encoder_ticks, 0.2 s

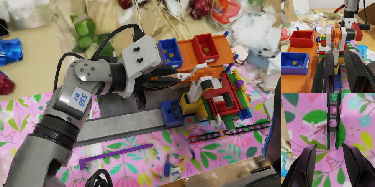R joints -71 -75 125 13 37 -16 21, 181 -260 21, 2 25 -97, 100 -5 0, 35. L joints -52 56 -41 0 -50 11 -55, 269 6 211, -4 -96 -28, -100 4 0, 14. Camera 20 194 715, 40 -21 -89, -28 -95 10
1243,1199,3472,2192,2471,1863,2291,35,1460,2684,1581,2046,1485,2169,1425,14

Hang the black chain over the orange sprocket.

1254,1214,3468,2207,2475,1861,2284,36,1460,2684,1581,2046,1485,2169,1425,14
